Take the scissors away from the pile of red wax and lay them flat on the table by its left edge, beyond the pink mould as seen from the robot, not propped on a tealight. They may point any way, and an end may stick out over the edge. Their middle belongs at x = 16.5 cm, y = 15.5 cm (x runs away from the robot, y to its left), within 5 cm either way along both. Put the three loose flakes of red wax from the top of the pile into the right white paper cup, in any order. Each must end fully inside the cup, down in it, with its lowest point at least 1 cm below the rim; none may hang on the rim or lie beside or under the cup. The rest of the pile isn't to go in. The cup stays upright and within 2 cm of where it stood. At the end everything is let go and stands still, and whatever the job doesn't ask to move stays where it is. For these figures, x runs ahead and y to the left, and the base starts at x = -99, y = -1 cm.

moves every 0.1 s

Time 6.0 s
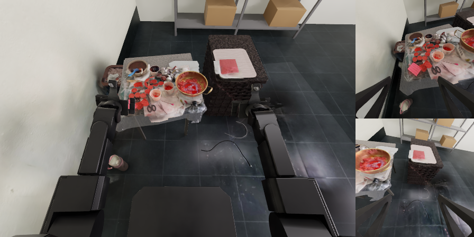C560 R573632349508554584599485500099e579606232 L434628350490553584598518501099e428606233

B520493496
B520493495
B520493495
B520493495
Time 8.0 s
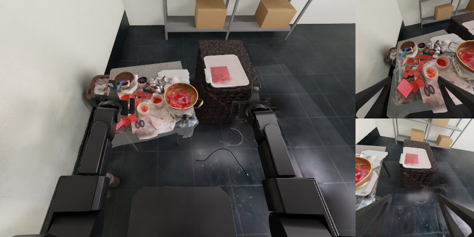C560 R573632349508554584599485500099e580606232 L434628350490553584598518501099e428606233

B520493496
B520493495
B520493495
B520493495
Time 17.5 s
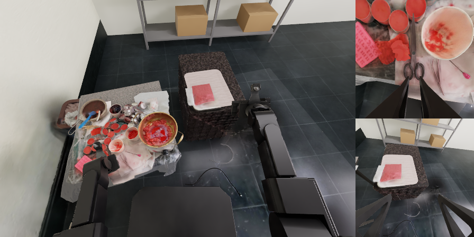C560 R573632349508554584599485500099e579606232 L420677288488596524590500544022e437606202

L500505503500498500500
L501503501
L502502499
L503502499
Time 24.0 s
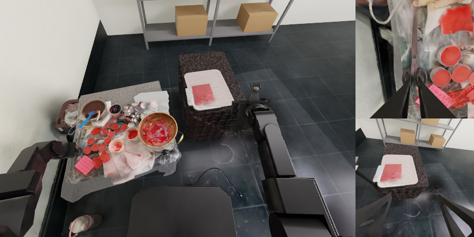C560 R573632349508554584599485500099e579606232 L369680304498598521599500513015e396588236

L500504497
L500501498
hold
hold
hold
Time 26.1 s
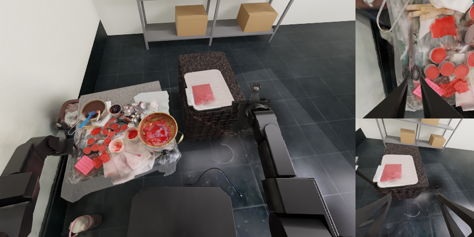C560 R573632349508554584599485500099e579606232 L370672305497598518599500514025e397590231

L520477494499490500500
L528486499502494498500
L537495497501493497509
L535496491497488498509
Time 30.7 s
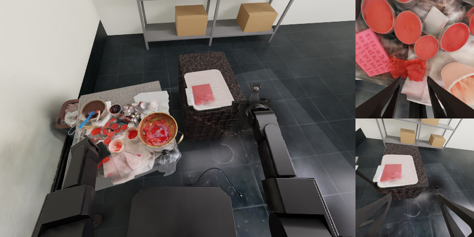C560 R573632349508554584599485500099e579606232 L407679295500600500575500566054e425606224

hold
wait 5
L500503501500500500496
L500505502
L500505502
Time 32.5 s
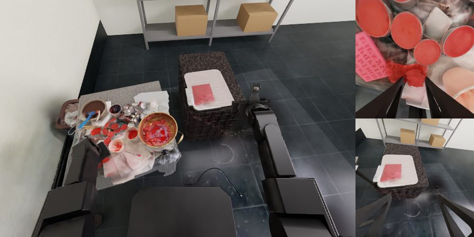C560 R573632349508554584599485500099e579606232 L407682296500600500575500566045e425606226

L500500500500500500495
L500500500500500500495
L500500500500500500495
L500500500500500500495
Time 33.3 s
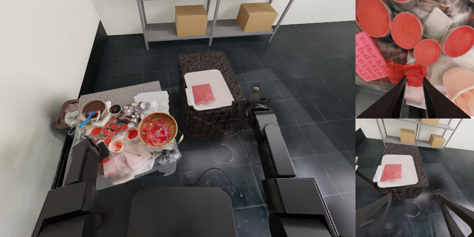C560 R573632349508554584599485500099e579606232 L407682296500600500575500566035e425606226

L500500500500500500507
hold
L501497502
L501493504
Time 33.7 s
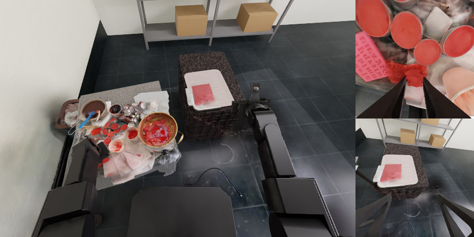C560 R573632349508554584599485500099e579606232 L407682296501600499575500566035e425606226

L501490505
L501488508
L500480505
L500472501
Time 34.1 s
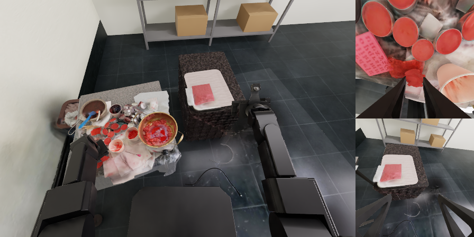C560 R573632349508554584599485500099e579606232 L408676297502600499574499567035e426606226

L513466503502499502500
L527467501502497501500
L542476507504497498500
L551486510504497496500e522507499
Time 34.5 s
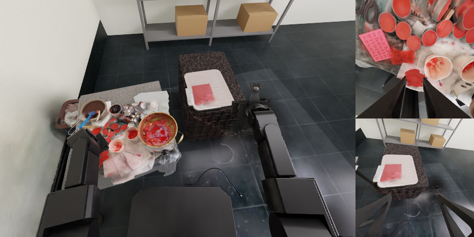C560 R573632349508554584599485500099e579606232 L414664299500600502569498572035e429607224

L547492507503497496500e519505501
L539491514503496497500
L538491520503493496500
L539491525504494496500
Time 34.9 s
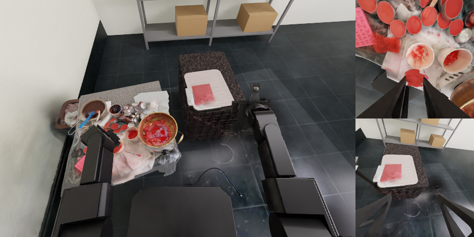C560 R573632349508554584599485500099e579606232 L427661304504600505562494578035e436608227

L532491533505493496500
L526495533504491496500
L522498531503491496500e512498530
L519502527502493496500e507497526
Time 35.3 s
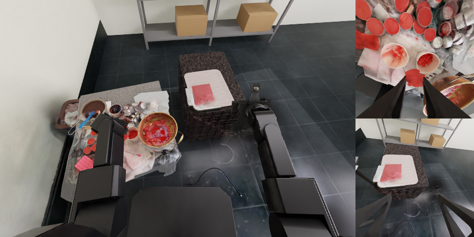C560 R573632349508554584599485500099e579606232 L434658317507599512550486585035e442608238

L515506520500496498500
L513507516500496497500
L516505513500497496500
L515505509500497497500
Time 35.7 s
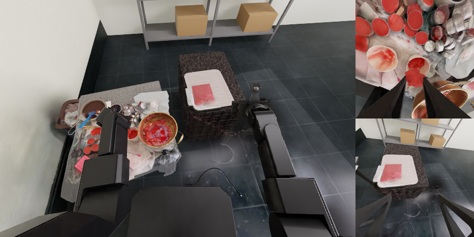C560 R573632349508554584599485500099e579606232 L436659324507599514545484588035e444607244

L511507506
L510509503e497499504
L508510500e495499502
L501509500499502502500
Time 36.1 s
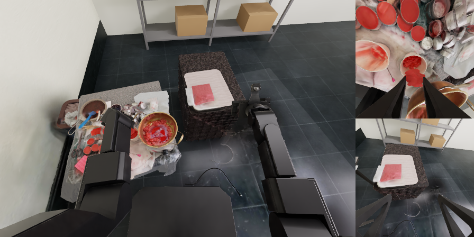C560 R573632349508554584599485500099e579606232 L439662325510598515544483588035e444607246

L497508501
L500506501
L501503501
L501502500
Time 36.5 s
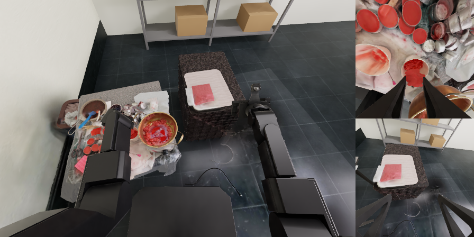C560 R573632349508554584599485500099e579606232 L438664325509599514544484588035e444607247

L502501500
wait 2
L501504502
L501508503501500500500
L502506502
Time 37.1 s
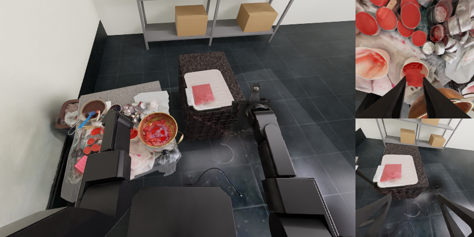C560 R573632349508554584599485500099e579606232 L437666326508599515544483588035e444607247

L504507500
L503507501
L503507501
L503508501
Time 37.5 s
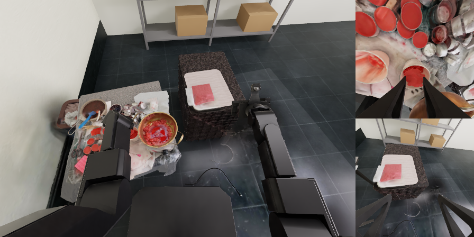C560 R573632349508554584599485500099e579606232 L437668327508599515544483588035e444606248

L504508501
L504507501
L504504500e496499502
L505502500e496499501
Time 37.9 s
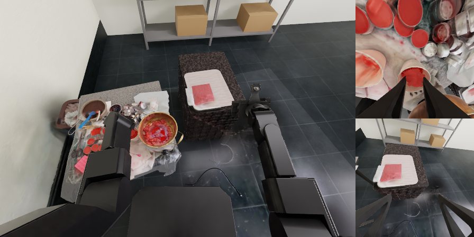C560 R573632349508554584599485500099e579606232 L438670327510598516543482589035e444606249

hold
L498501499
hold
hold
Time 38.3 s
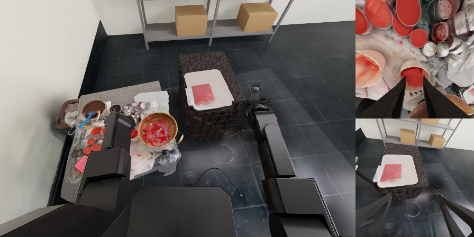C560 R573632349508554584599485500099e579606232 L438670327509598515544482588035e443606249

hold
L500500499500500500514
L499500499500500500505
hold
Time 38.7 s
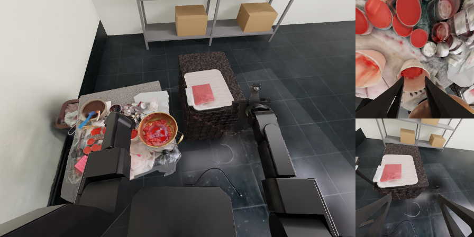C560 R573632349508554584599485500099e579606232 L438670327509598515544482588042e443606249

hold
hold
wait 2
L501494498
L502487496
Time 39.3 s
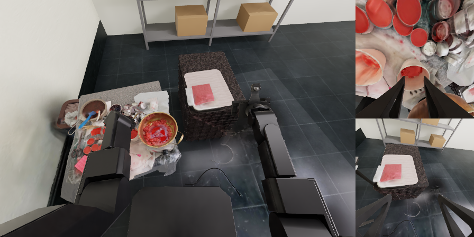C560 R573632349508554584599485500099e579606232 L438669327510598515543482588039e443606248

L501475494
L500468490
L497466487
L496466485
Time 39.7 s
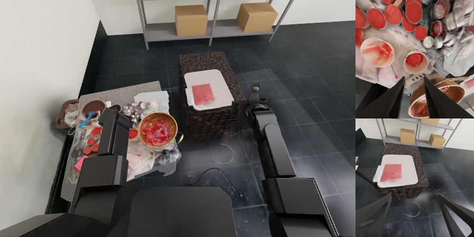C560 R573632349508554584599485500099e579606232 L439657322510599514543483589039e440607244

L496474486
L498482489e481499490
L499490495e485498496
L497496498
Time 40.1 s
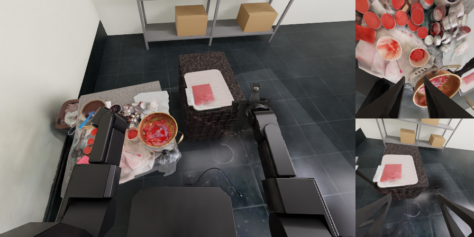C560 R573632349508554584599485500099e579606232 L438651319509598515544482588039e435607240

hold
hold
L501501498
L501500498
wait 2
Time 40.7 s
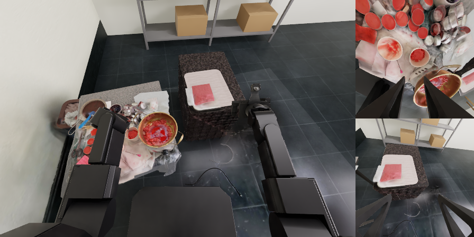C560 R573632349508554584599485500099e579606232 L438651318509598516544482588039e434607240

hold
hold
hold
hold
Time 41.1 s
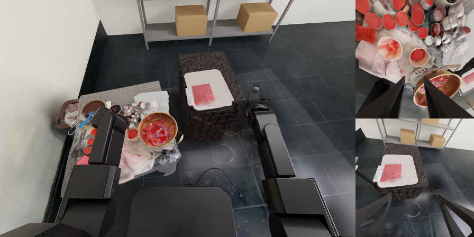C560 R573632349508554584599485500099e579606232 L438651318509598516544482588039e434607240

hold
hold
hold
hold
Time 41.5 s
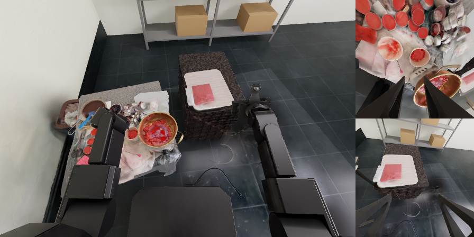C560 R573632349508554584599485500099e579606232 L438651318509598516544482588039e434607240

hold
hold
hold
hold
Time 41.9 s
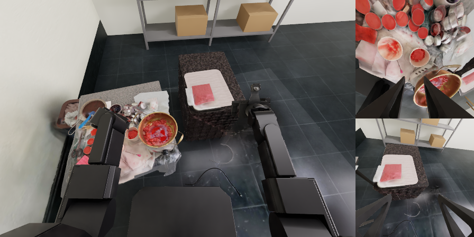C560 R573632349508554584599485500099e579606232 L437651318509598516544482588039e434607240

done
